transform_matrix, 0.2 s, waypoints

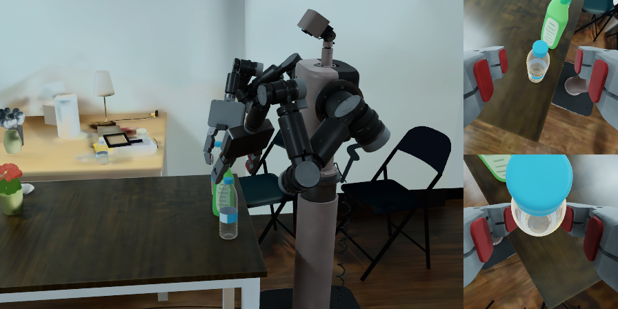R 377 -162 143, 21 35 -91, 86 -51 0, 57. L 360 219 257, 14 -61 -78, -94 -32 8, 106. Camera 532 1773 896, -10 -93 -34, -99 11 0
right matrix: 0.466 0.861 0.206 0.377 0.785 -0.509 0.353 -0.162 0.408 -0.002 -0.913 0.143; gripper: 0.057
left matrix: 0.296 -0.945 0.140 0.360 -0.730 -0.318 -0.605 0.219 0.616 0.077 -0.784 0.257; gripper: 0.106

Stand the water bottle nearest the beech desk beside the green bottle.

right matrix: 0.465 0.860 0.212 0.377 0.784 -0.511 0.353 -0.163 0.412 0.002 -0.911 0.136
left matrix: 0.303 -0.943 0.142 0.360 -0.728 -0.325 -0.603 0.219 0.615 0.079 -0.785 0.257
